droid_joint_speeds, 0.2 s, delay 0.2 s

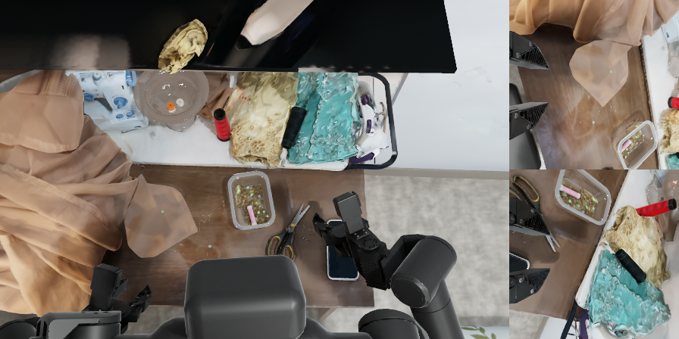R joints 14 -32 -15 -153 -74 85 -32, 354 -194 146, 63 26 -73, 41 -91 4, 48. L joints -13 124 -91 -167 61 -10 40, 170 254 154, 56 -14 -82, -25 -97 0, 48. Camera -8 -29 1223, 40 2 -91, 1 -100 -1

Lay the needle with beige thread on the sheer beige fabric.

[-0.57, -0.59, 0.77, 0.44, -0.41, -0.09, -0.15, 0.84, 0.00, 0.00, 0.00, 0.00, 0.00, 0.00, 0.00, 0.55]
